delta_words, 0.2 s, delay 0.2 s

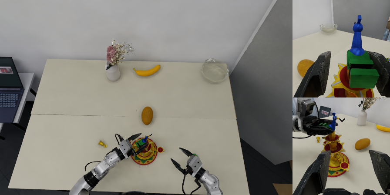R 119 906 186, -73 17 67, 68 0 74, 54. L -32 934 261, 83 1 56, 56 0 -83, 49. Camera 1107, -1 89 46, 100 2 0

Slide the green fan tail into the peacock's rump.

R right 0 tipaway 0 open 1 L right 3 up 2 near 4 cw 1 tipright 1 open 5
